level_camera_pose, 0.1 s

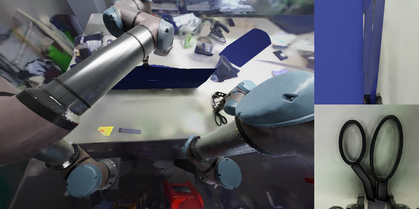R 467 747 316, 0 100 0, -99 0 -16, 32. L -54 464 494, 0 100 0, 3 0 -100, 9. Camera 769, 2 90 44, 100 -2 0
R617687329500600500401500484032 L486616374500600500503500400009

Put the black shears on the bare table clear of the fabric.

R616685329500600500401500484050 L487624356500600500503500400000
